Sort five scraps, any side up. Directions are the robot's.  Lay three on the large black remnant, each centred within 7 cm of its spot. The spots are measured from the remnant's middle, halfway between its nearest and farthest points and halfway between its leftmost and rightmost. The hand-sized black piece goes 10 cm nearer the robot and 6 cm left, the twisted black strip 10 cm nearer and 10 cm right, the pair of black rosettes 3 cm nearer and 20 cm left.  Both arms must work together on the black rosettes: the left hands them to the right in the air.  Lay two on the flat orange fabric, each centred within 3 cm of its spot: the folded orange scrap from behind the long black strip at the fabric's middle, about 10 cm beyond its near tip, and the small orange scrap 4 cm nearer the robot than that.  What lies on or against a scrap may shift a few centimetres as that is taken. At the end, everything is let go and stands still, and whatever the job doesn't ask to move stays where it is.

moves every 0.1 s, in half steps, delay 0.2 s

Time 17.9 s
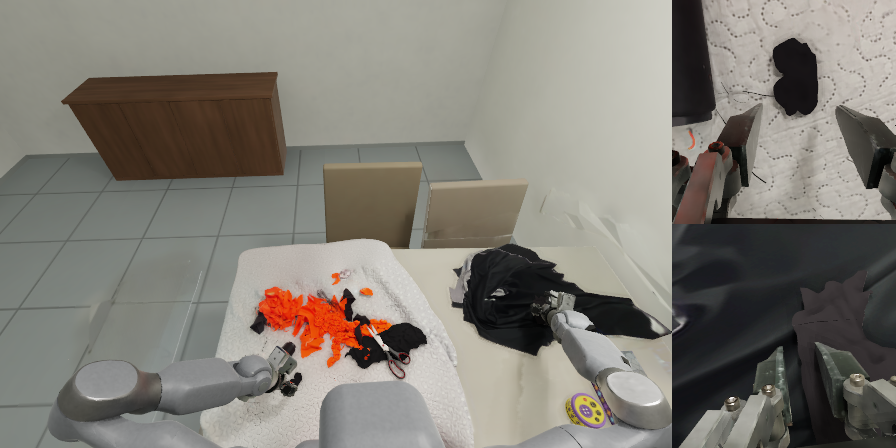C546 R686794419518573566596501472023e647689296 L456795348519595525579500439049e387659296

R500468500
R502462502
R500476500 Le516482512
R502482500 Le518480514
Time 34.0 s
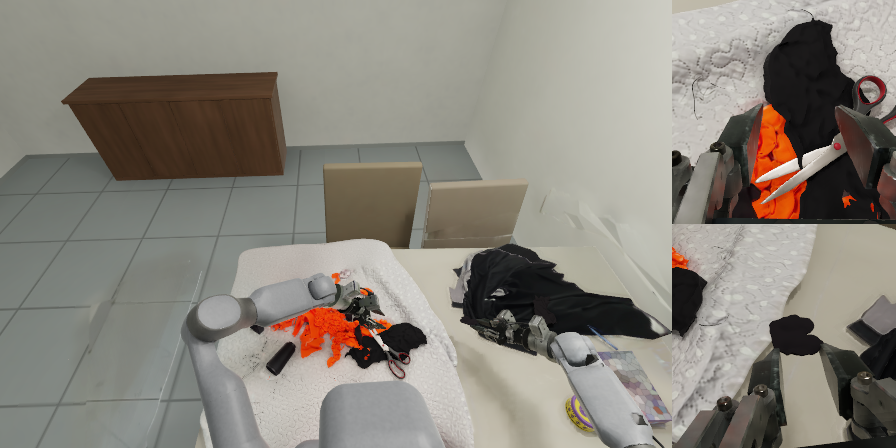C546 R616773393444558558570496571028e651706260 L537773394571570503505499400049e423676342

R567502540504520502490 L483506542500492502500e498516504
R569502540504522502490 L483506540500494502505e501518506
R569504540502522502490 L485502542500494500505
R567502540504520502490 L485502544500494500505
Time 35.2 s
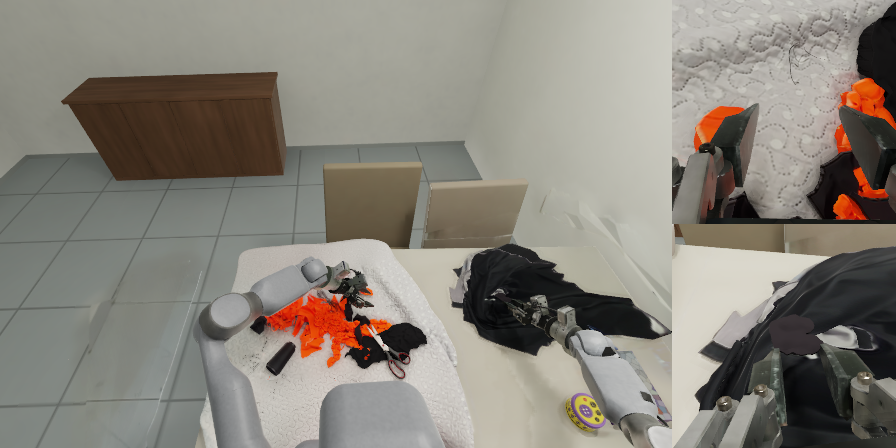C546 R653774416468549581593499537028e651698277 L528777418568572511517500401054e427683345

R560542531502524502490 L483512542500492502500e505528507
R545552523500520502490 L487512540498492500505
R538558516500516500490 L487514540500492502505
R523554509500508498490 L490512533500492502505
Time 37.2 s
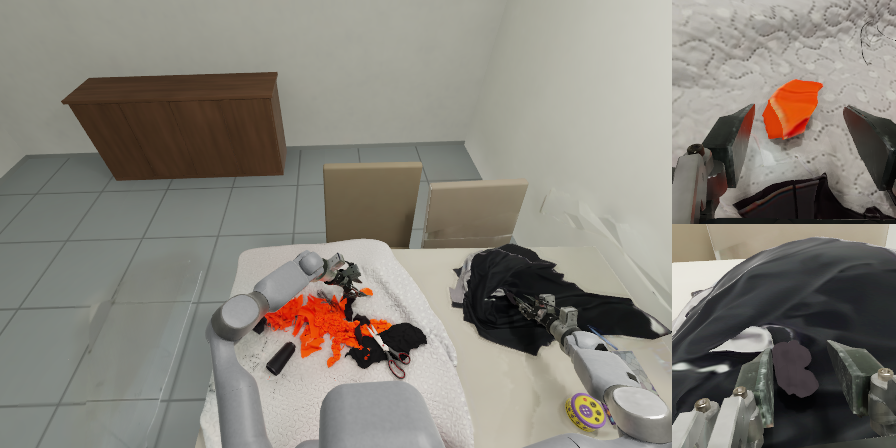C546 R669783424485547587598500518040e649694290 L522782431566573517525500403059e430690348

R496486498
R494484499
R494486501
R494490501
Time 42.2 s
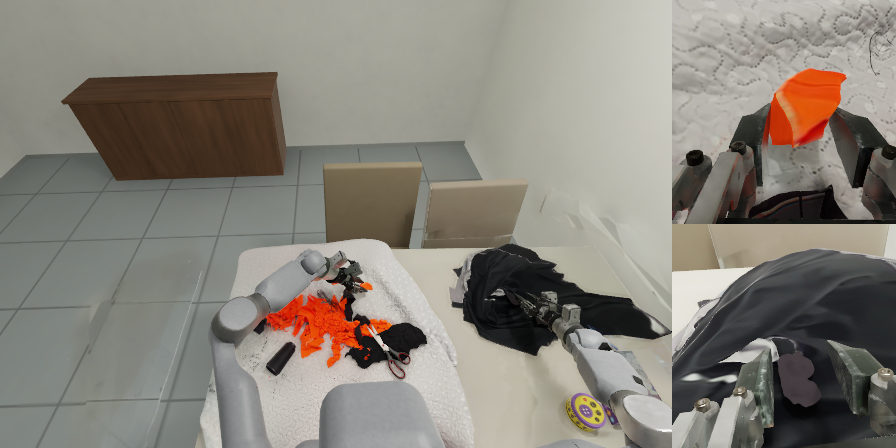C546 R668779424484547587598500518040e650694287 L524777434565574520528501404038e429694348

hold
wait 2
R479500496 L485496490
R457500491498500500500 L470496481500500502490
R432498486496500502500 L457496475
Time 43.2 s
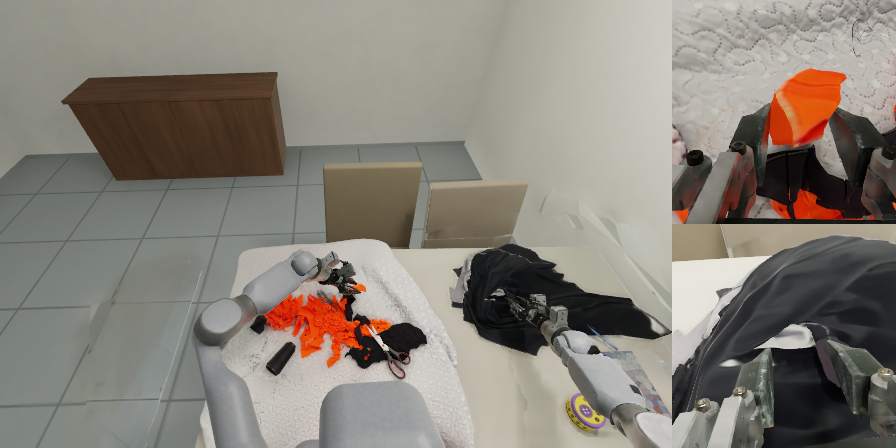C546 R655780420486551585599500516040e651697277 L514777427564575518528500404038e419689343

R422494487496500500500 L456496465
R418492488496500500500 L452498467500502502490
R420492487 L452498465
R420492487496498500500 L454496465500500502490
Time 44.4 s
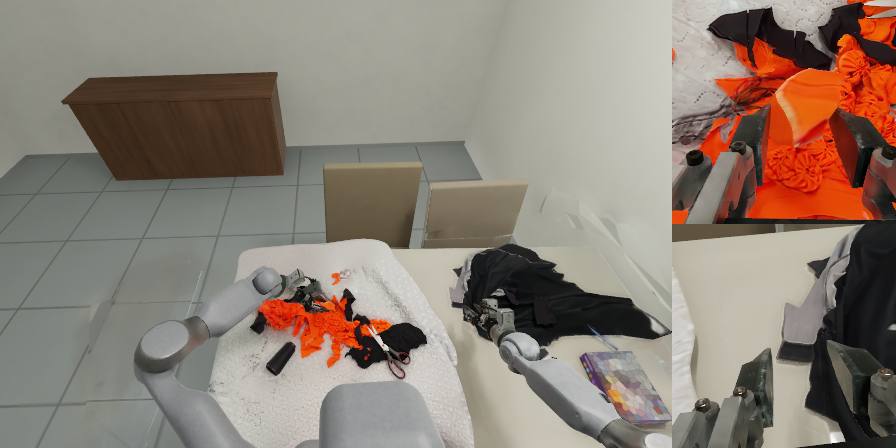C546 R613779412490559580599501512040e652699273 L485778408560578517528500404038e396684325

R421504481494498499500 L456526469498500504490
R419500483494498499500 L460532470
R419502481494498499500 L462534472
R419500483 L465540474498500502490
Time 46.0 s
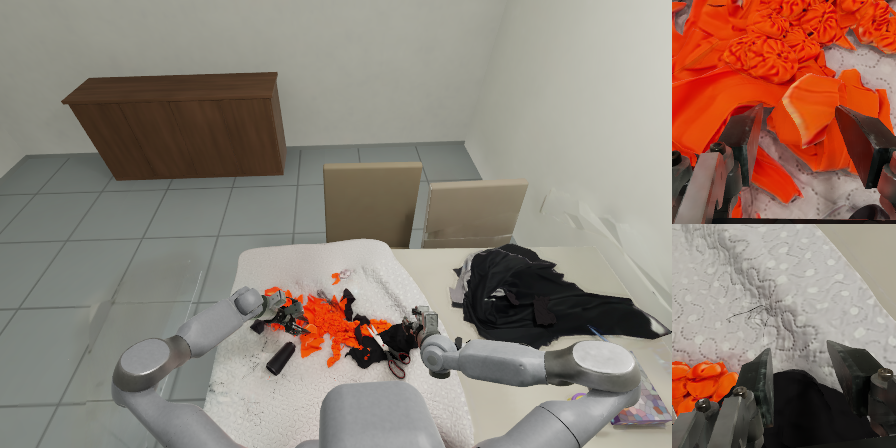C546 R557778400493569572600502507040e635681317 L468789397556581516528499404049e387686314

R418500486496498500500 L469450479503484494500
R419504483494498501500 L460462472503480494500
R422508487 L462462472503480496500
R425512493498500498500 L462464470503482494500
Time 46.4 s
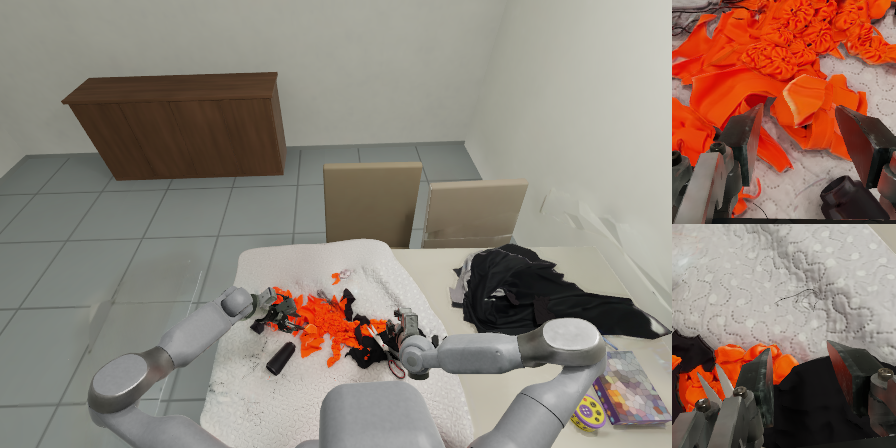C546 R542779396494572569600502507040e623680330 L462778395557579524538501408049e381685303

R429518494496502498500 L464462472503482494500
R431520496 L462466472501482494500
R439520499498500500500 L469468476502484496500
R458518501 L478476483502488498500
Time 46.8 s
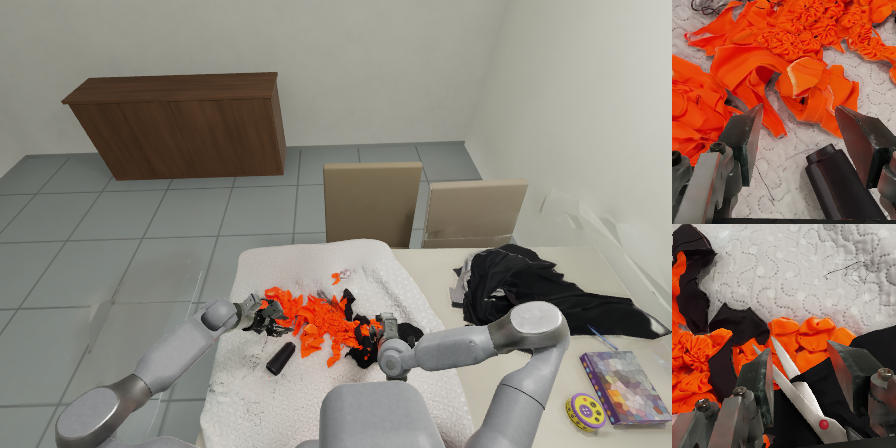C546 R528782392494574567600502507040e611681340 L453771389556576533551500414049e375687288

R466514506498502500500 L489482489504492498500
R472516505 L491486493502496498500
R472514505 L491490493502496498500
R478512505498502500500 L493490495
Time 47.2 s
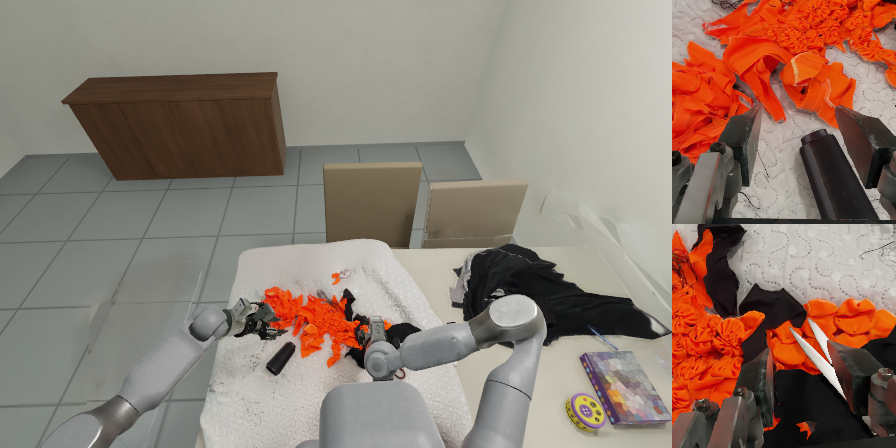C546 R521785391495575565600502506040e603684345 L449768386555575537557500418049e372690279

R483510506 L494492497500496500500
R485506510 L496492498
R487508508e473492509 L496492498502498498500
R487506508e473490509 L496492497
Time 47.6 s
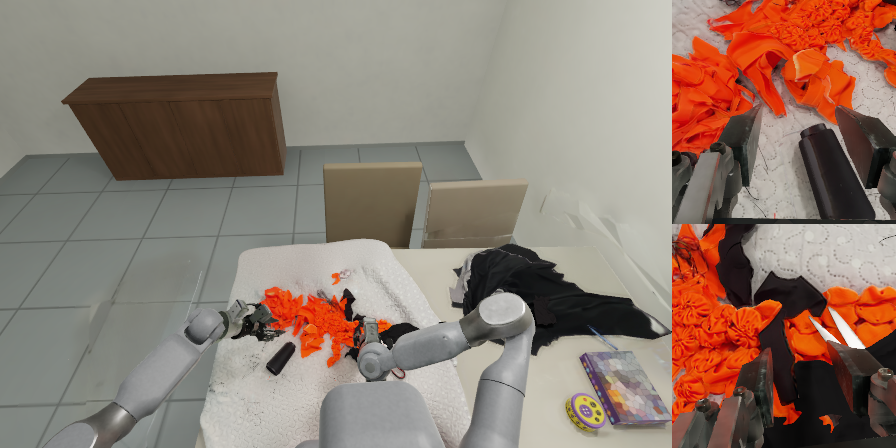C546 R518788390495576564600502506040e599685348 L448767386554575539559500419049e372691276

R487506510 L496494497502498500500
R491504511 L500494498
R497502510 L500496500
R501500510 Le500490500
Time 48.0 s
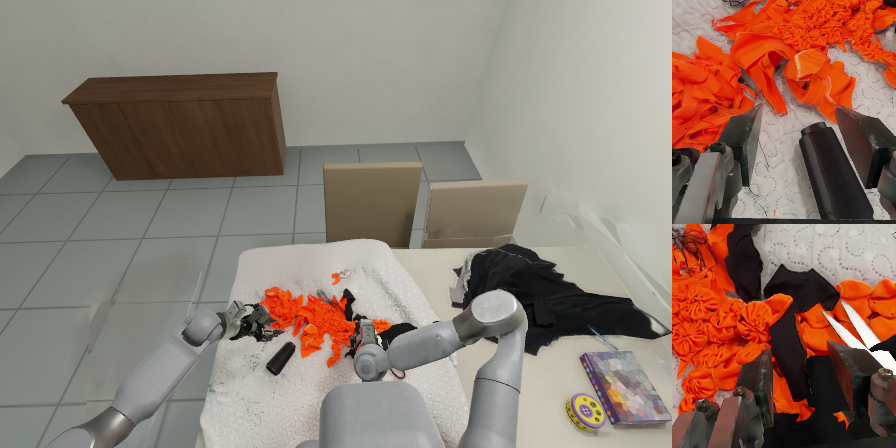C546 R515789390495576564600502506040e596684349 L447766385554574540560500420049e372692274

R501500510 Le500490500
R501500510
R501500510
R499500506
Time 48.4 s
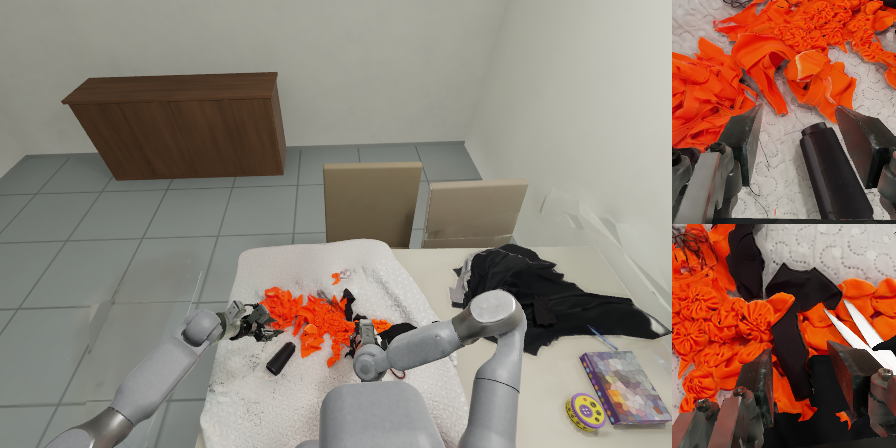C546 R515789390495576564600502506040e595684349 L447766385554574540560500420049e372691274

hold
hold
hold
hold
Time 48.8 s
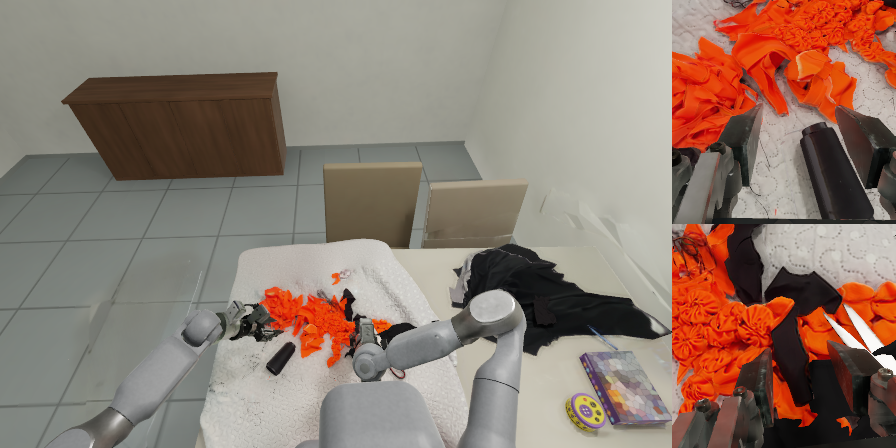C546 R515789391495576565600502505040e595685349 L447766385554574540560500420049e372691274

R498506500498498498500
R496510502498496498500
R496512502500496500500
R496514500500494498500
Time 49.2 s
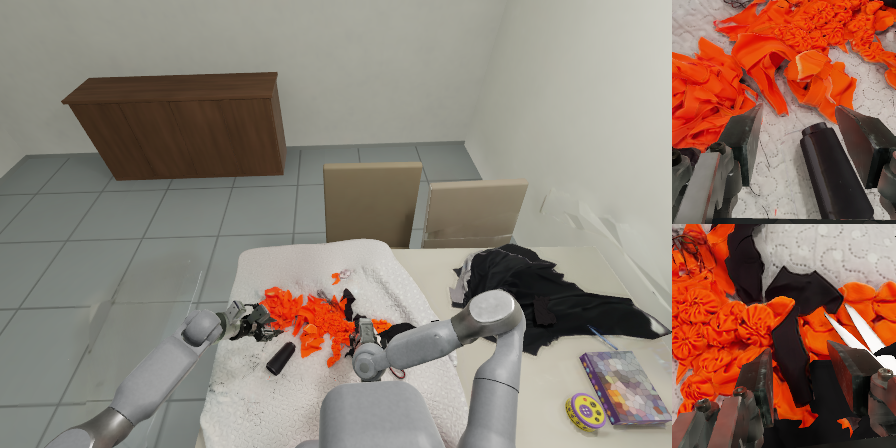C546 R515790391495577564600501507040e595685349 L447766385554574540560500420049e372691274

R498516500498494498500
R496512502
R500512502
R500514500
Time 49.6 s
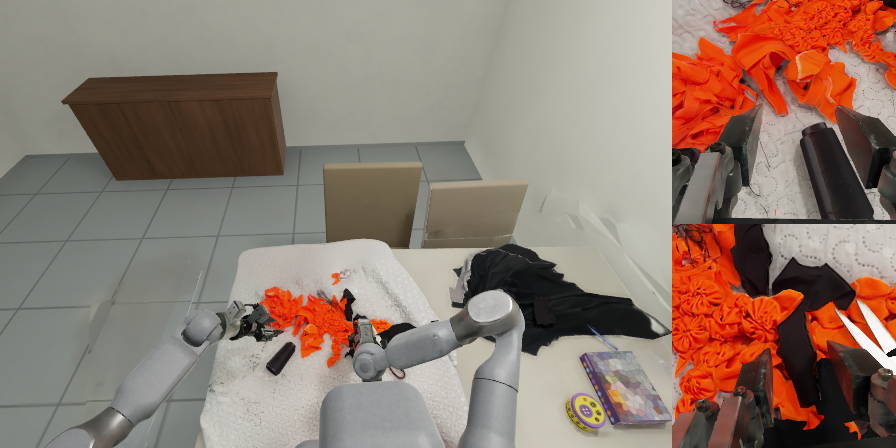C546 R514792391493577563599501510040e594686350 L447766385554574540560500420049e372691274

R500514500500498500500
R500514500
R502512500
R502514500
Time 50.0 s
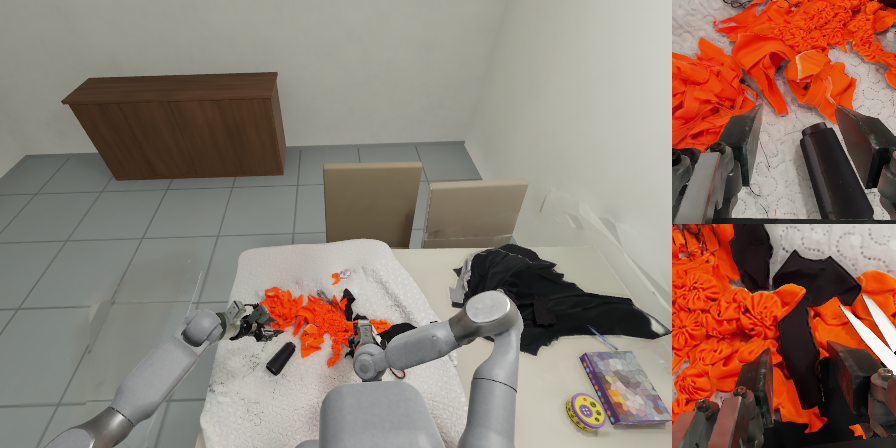C546 R514795391492577563599501511040e594687350 L447766385554574540560500420049e372691274

R500514500
R500514500
R500500500
R500500500500500500500
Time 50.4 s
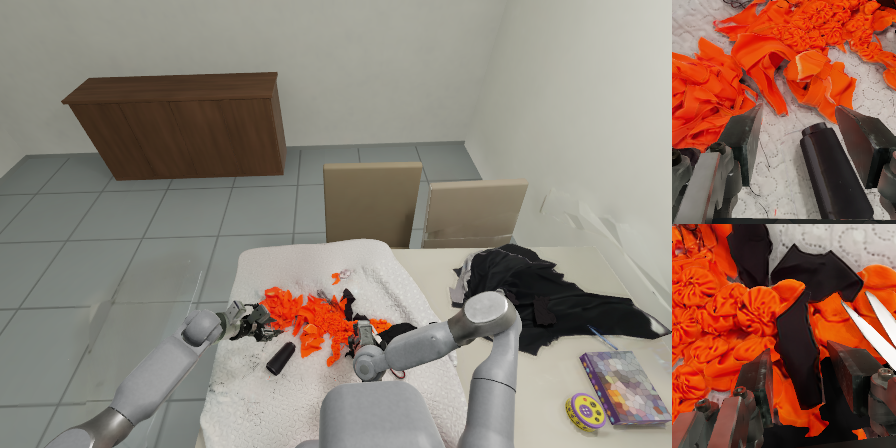C546 R513796392492576564599501511040e594688350 L447766385554574540560500420049e372691274

hold
hold
R502502498500500500493
R502500498500500500493
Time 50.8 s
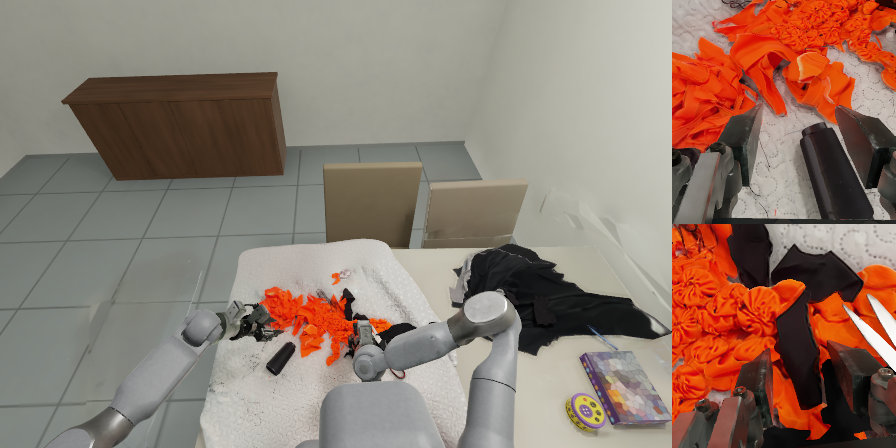C546 R513796392492576564599501511040e594688350 L447766385554574540560500420049e372691274

R500500498500500500460
R500500498500500500464
R500500498500500500475
R500500498500500500476
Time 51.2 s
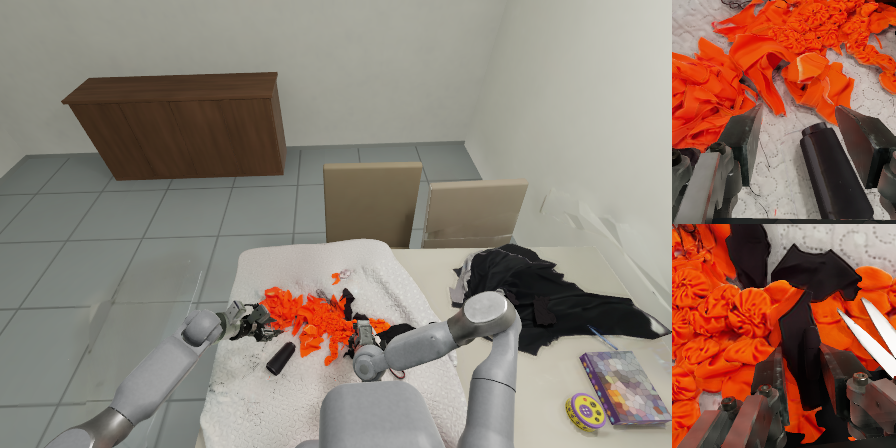C546 R513796392492576564599501510024e594688350 L447766385554574540560500420049e372691274

R500500498500500500476
R500500498500500500476
R496488502
R493476505
R487454510
R486440514
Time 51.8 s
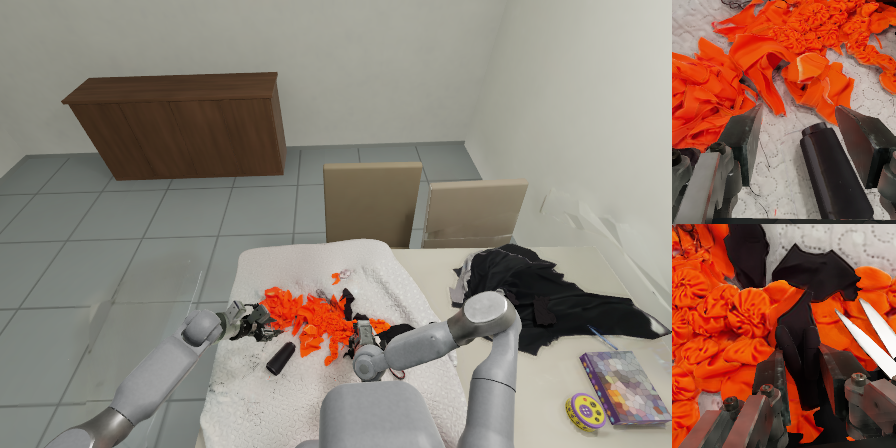C546 R514795392493577564599501510024e594687350 L447766385554574540560500420049e372691274

R487412512
R495392507
R493394507
R493412505
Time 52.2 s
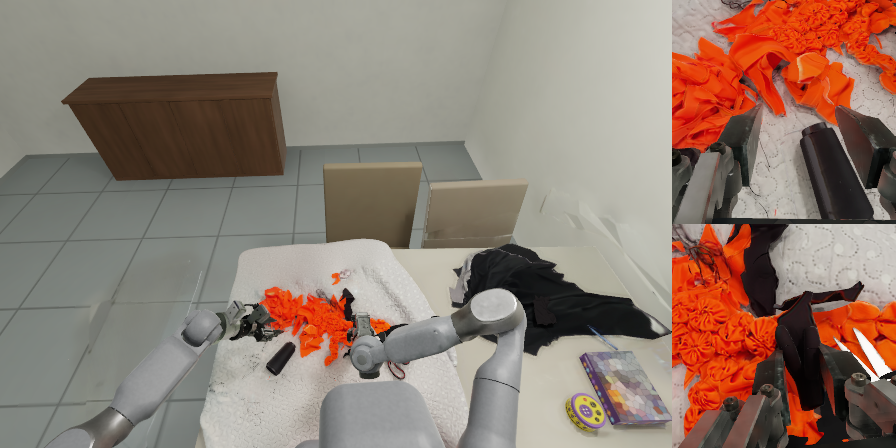C546 R512781394493577563600500510024e596680348 L447766385554574540560500420049e372691274

R496452500
R496478500
R500496498
R500498498
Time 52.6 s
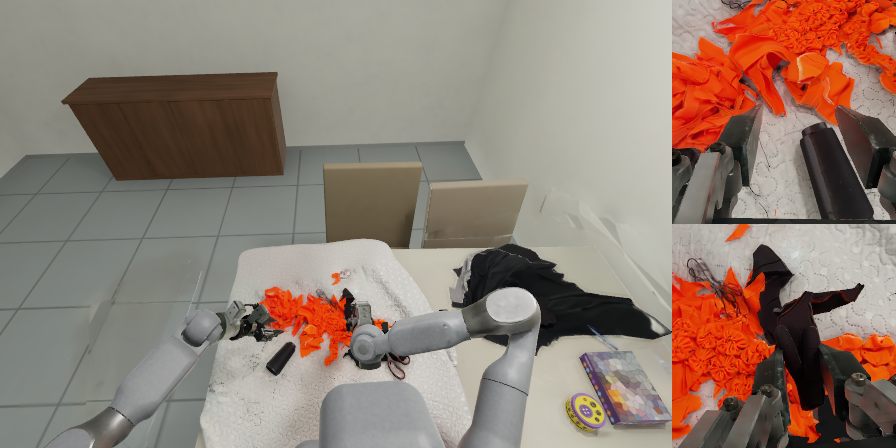C546 R512770395493576564599501510024e598674345 L447766385554574540560500420049e372691274

R500496498
R498496498
R498498498
hold
hold
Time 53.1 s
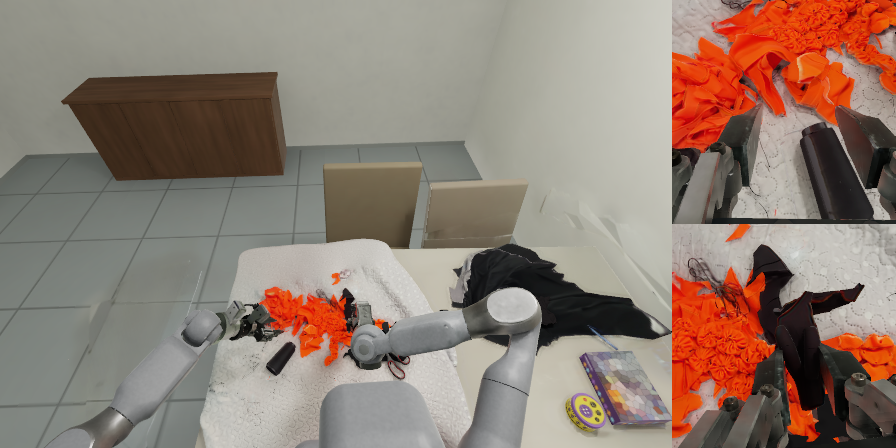C546 R512770395492576564599501510024e599674345 L447766385554574540560500420049e372691274

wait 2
R523500503500502500490
R545500505500504500490
R567500508502508498490
R573500507502508498490
R573502507502508498490
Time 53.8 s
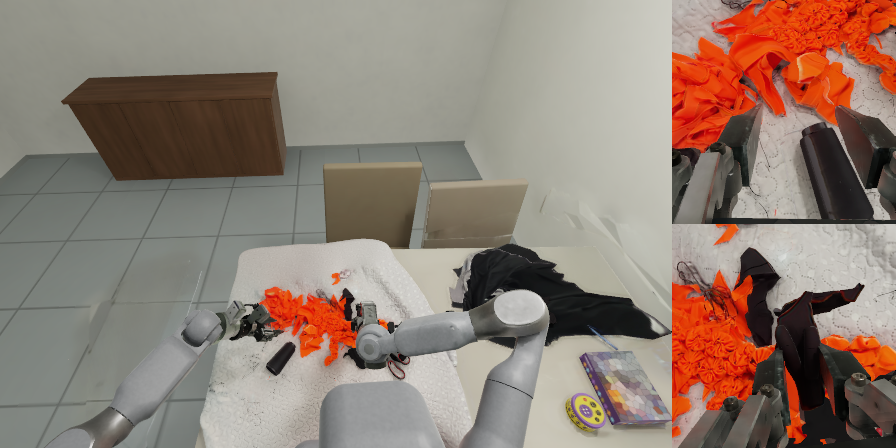C546 R519770396494576565600501508024e604674342 L447766385554574540560500420049e372691274

R575502507502508500490
R575502507502508500490
R575502505500510498490
R573500505500508498490
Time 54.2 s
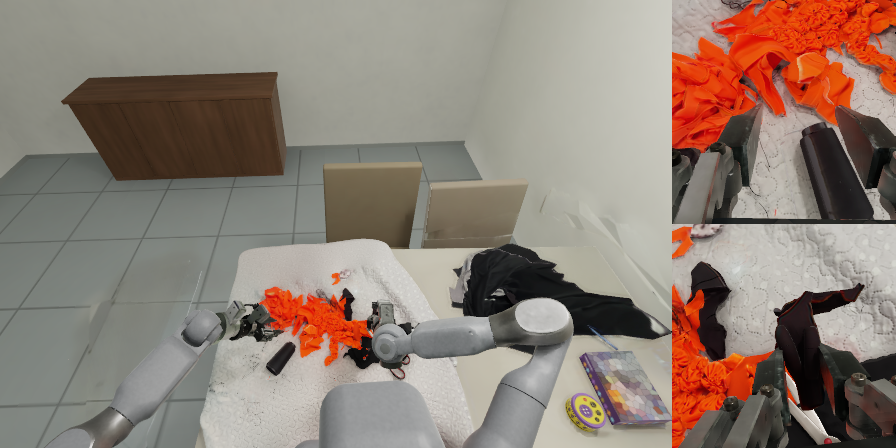C546 R533770397498575567600500502024e614674336 L447766385554574540560500420049e372691274

R575500507502508500490
R575502507502510500490
R575504505502510500490
R575500507502508500490
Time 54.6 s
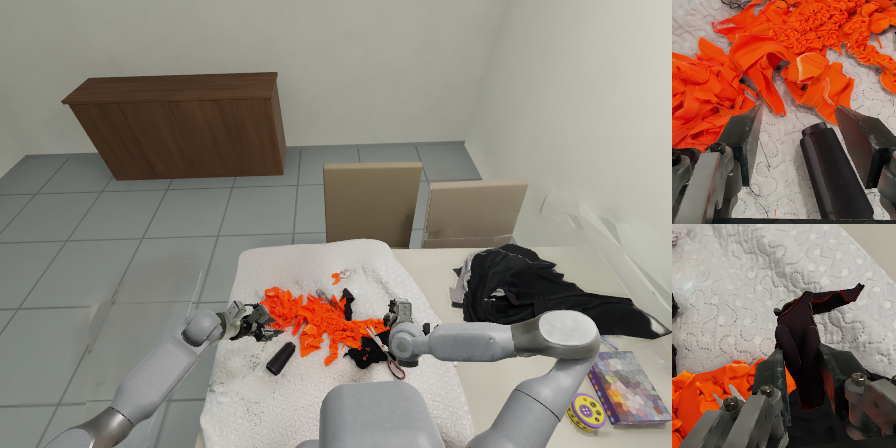C546 R548769399503574567600500496024e624675328 L447766385554574540560500420049e372691274

R575502505500508498490
R575500507502508498490
R575500507502508500490
R575502505502510500490
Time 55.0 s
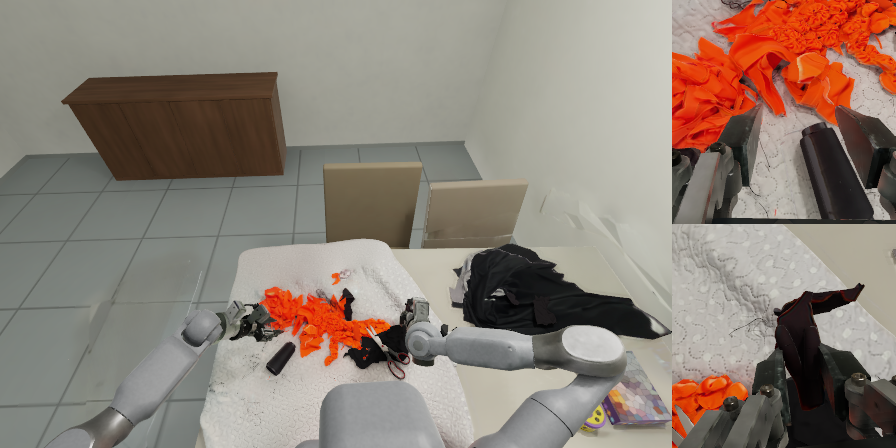C546 R562769401507573568600499491024e633677319 L447766385554574540560500420049e372691274

R573502507502510500490
R575502507502508500490
R578502511502510500490
R582500512502512500490
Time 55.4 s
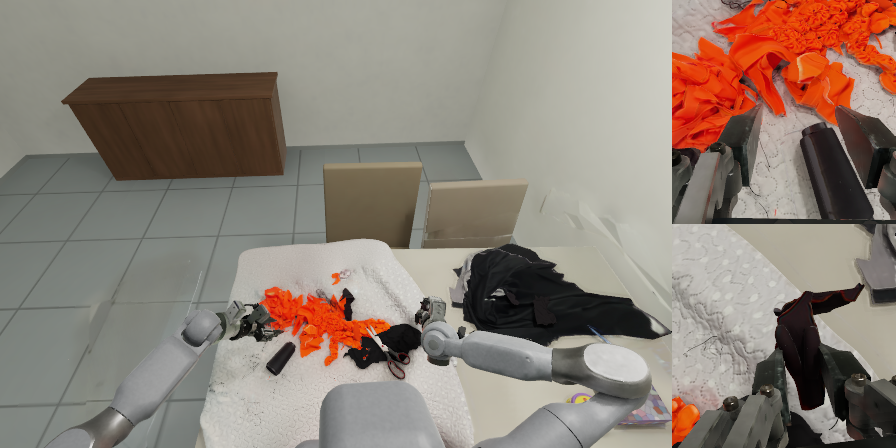C546 R576769401510572569599499486024e639680309 L447766385554574540560500420049e372691274

R586498516502512498490
R586500514502512498490
R584500516502512500490
R586500514502512500490
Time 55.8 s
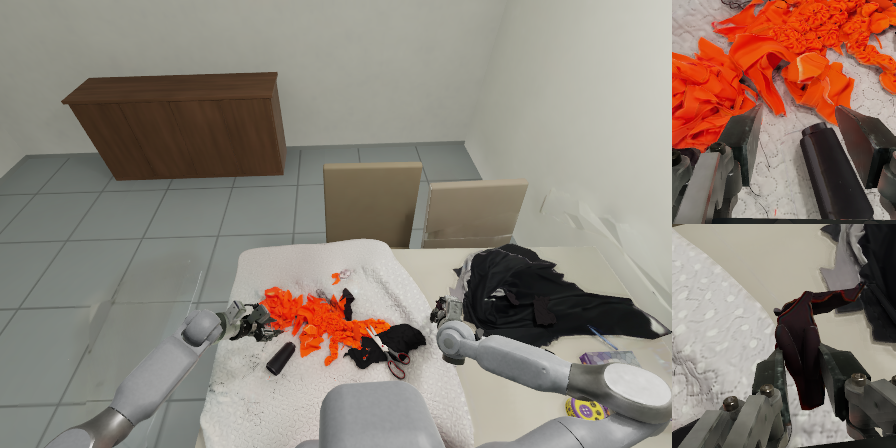C546 R590769403515571569598498480024e645684299 L447766385554574540560500420049e372691274

R588498514504512500490
R586500514502512500490
R588502512502512500490
R586500514504512498490
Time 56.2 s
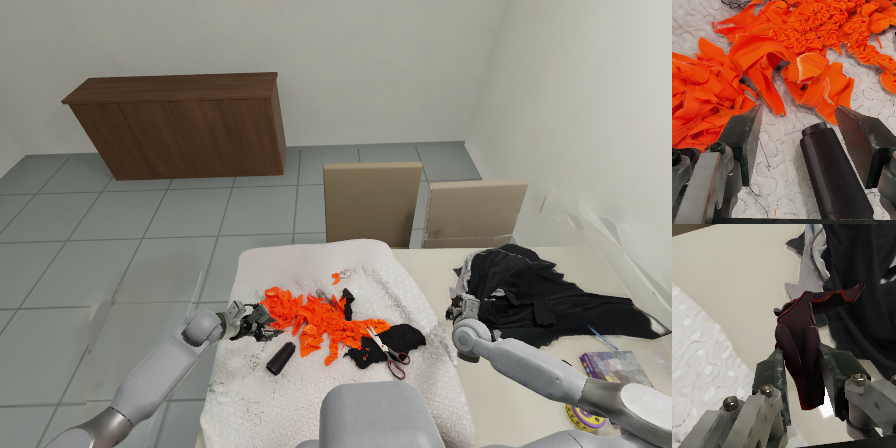C546 R604769404519570569597499475024e648688291 L447766385554574540560500420049e372691274

R588502512502512498490
R588500512502510500490
R590500511502512500490
R590502509502512500490
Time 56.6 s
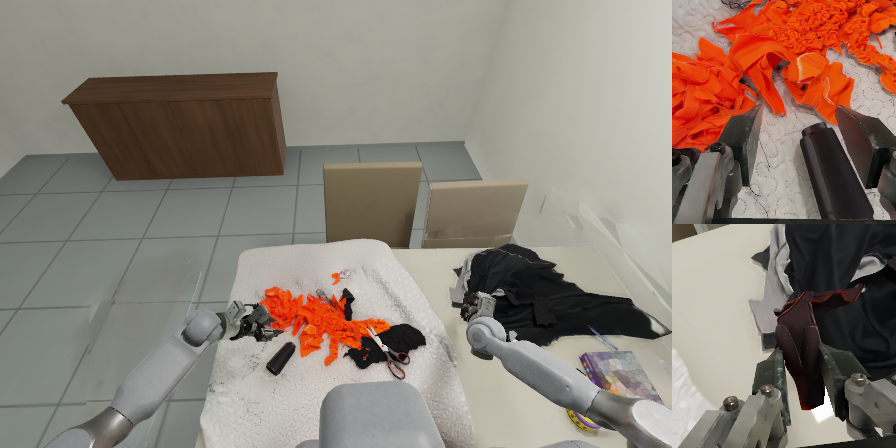C546 R618769406523569569595498470024e650692284 L447766385554574540560500420049e372691274

R588500512502512498490
R590500509502512498490
R588500510502512498490
R590500509502512500490
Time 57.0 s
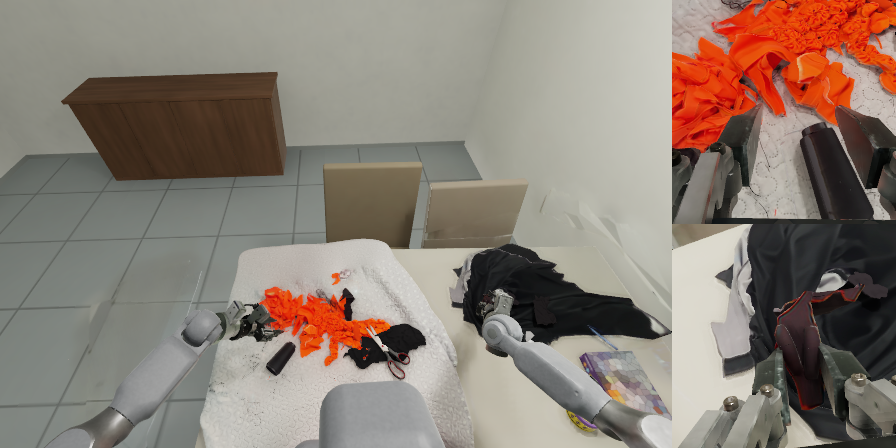C546 R632769408528568568593498464024e651695279 L447766385554574540560500420049e372691274

R588498510502512500490
R590496509504512500490
R590496509504512498490
R590500507502512498490
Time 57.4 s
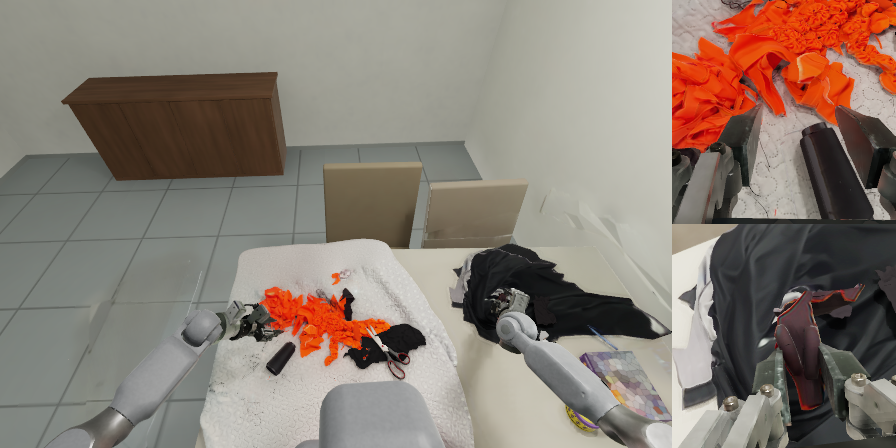C546 R647769410532566568591499459024e652697276 L447766385554574540560500420049e372691274

R590500507502510498490
R593500507502512498490
R591502505502512500490
R587500506502512500490
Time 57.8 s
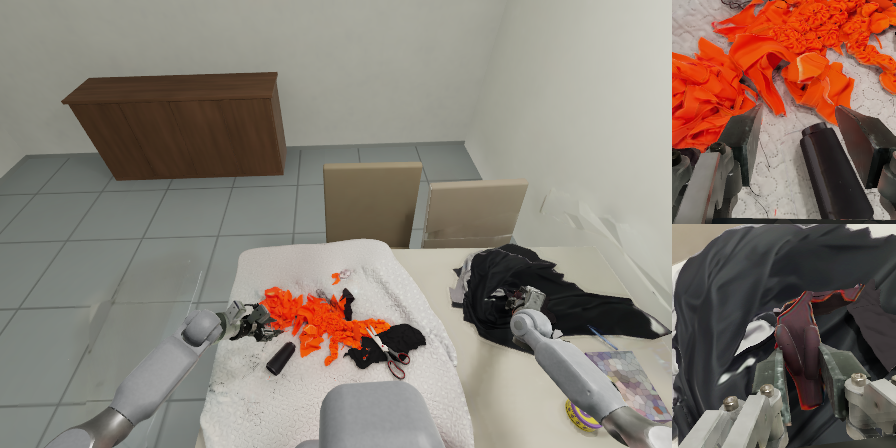C546 R661769411536565567588499453024e652697275 L447766385554574540560500420049e372691274

R590500507502512498490
R588500508502510498490
R587504506500510498490
R591510503500512498490
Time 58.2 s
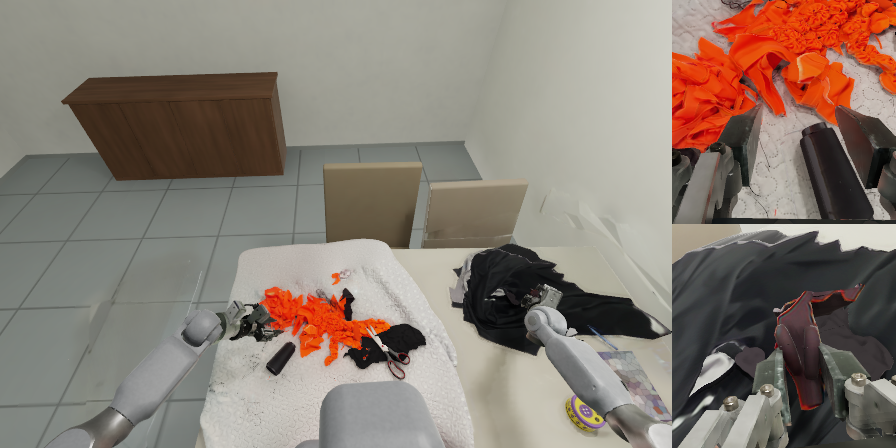C546 R676768414540564566586500448024e652697277 L447766385554574540560500420049e372691274

R587510504502512498490
R589516504502512498490
R589520504500512498490
R587520502500510496490
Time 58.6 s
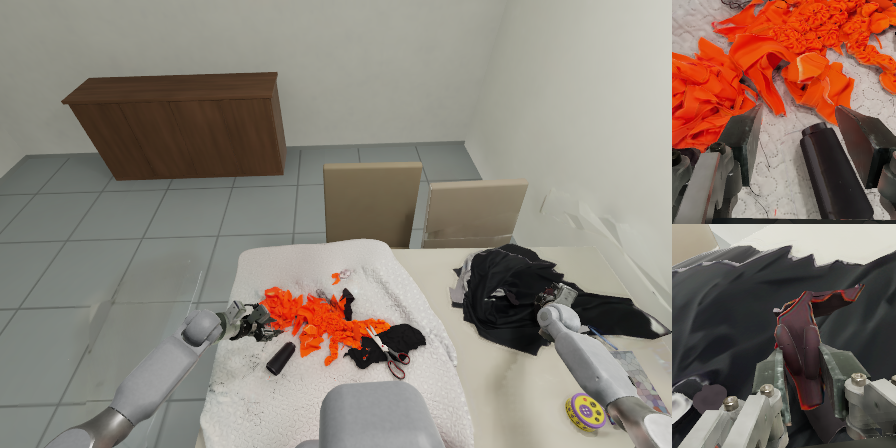C546 R690770415544563564582501443024e651694281 L447766385554574540560500420049e372691274

R585522502500510496490
R587528500500512496490
R585526502500512496490
R585528500500510496490
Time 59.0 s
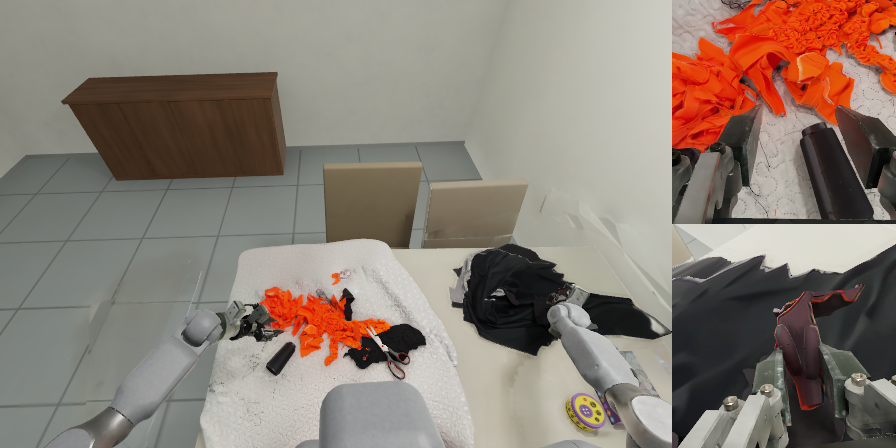C546 R704775417548562562578501438024e649692289 L447766385554574540560500420049e372691274

R587528502502510496490
R584530498502510496490
R582530498499510494490
R582530498499512494490
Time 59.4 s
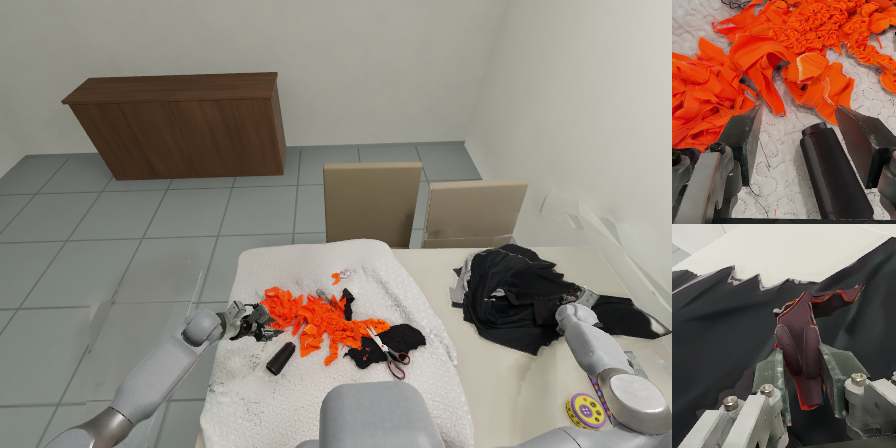C546 R717781418552561560575502434024e646693299 L447766385554574540560500420049e372691274

R579526503502510496490
R556530493502508496490
R536532482499506494490
R514522486
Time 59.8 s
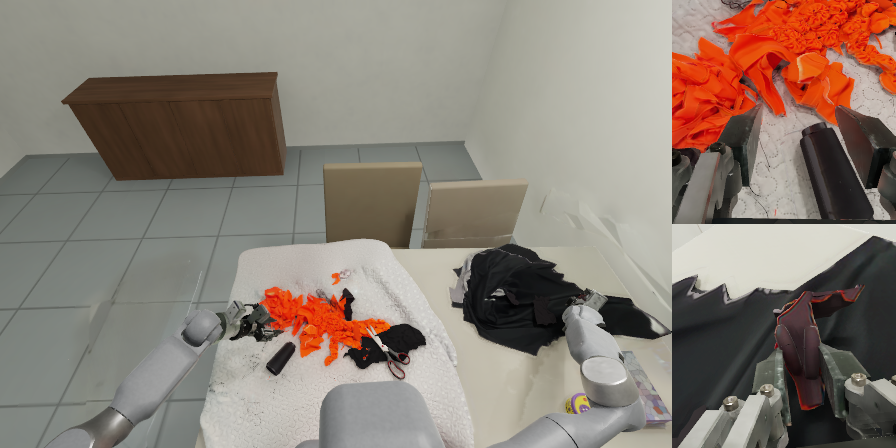C546 R729788418556560557571502429024e643697308 L447766385554574540560500420049e372691274

R503514490
R497510490
R490520485
R493516489
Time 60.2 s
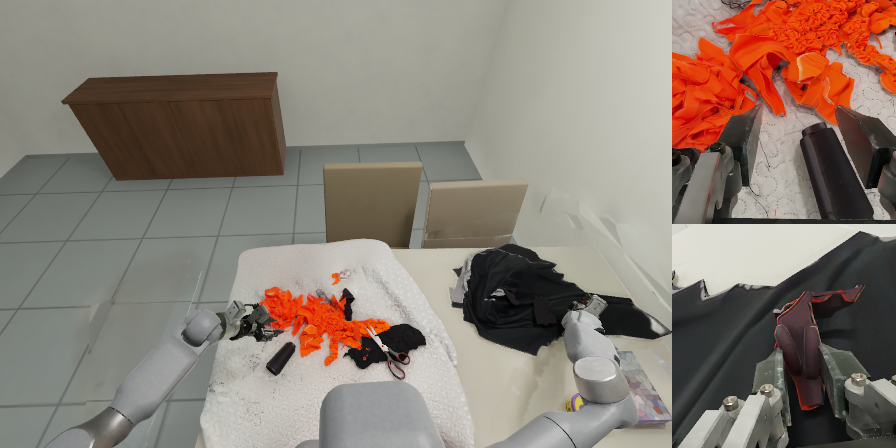C546 R730792416558559557570501428024e642700309 L447766385554574540560500420049e372691274

R493514491
R495512491
R493514489
R495514489
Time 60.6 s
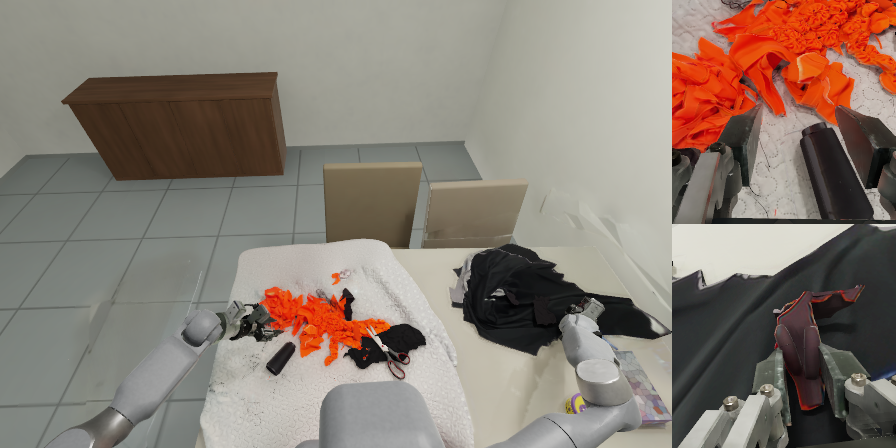C546 R728794414558559557570501428024e643700308 L447766385554574540560500420049e372691274

R495514489
R495512491
R497508492
R500504496
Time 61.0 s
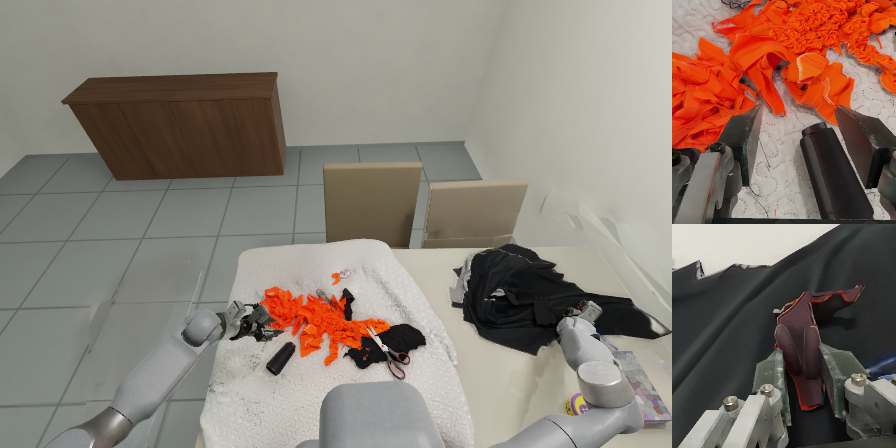C546 R727796413558559557570501428024e643700307 L447766385554574540560500420049e372691274

R502502496e497494506
R502502498
hold
R497500504
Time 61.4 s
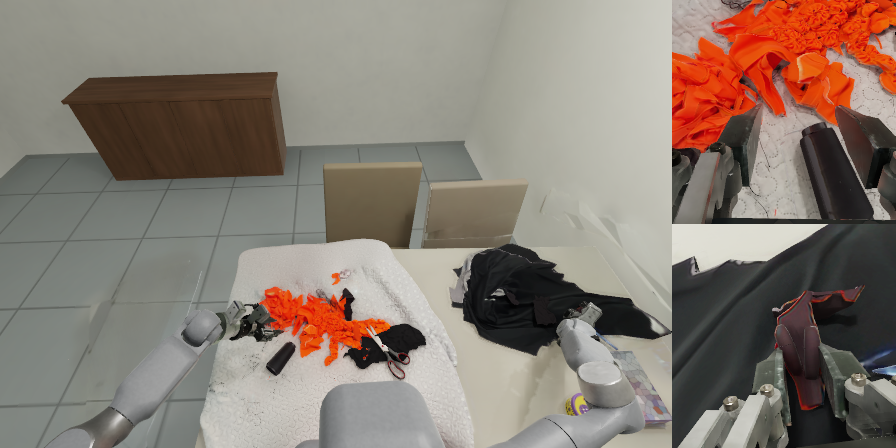C546 R727797412558559556569500428024e643699307 L447766385554574540560500420049e372691274

hold
hold
hold
hold
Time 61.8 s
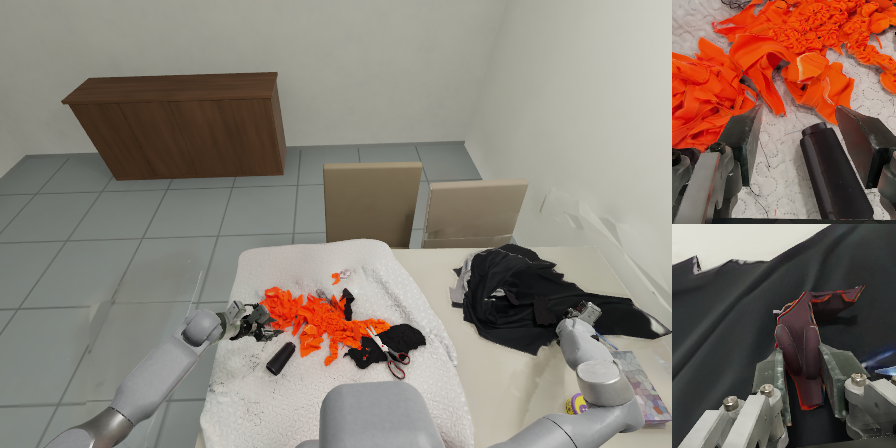C546 R727797412558559556570500428024e643699307 L447766385554574540560500420049e372691274

R500498502500500500514
R502498500500500500513
R502498500500500500511
hold
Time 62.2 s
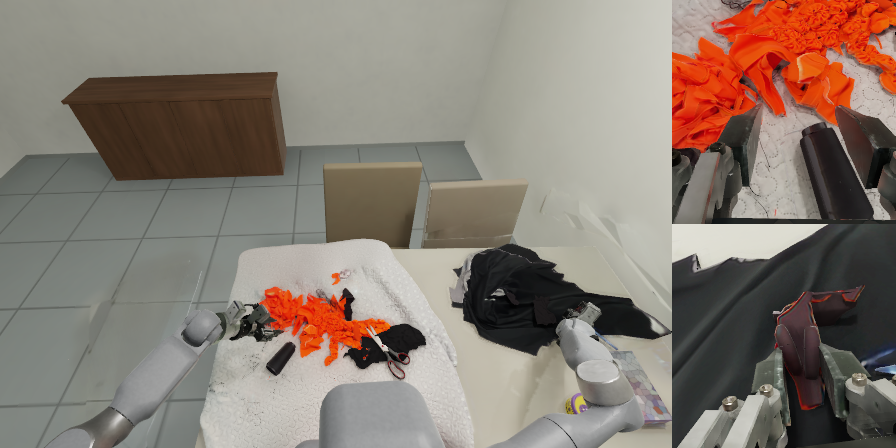C546 R727797412558559557570500428032e643699307 L447766385554574540560500420049e372691274

hold
hold
hold
hold
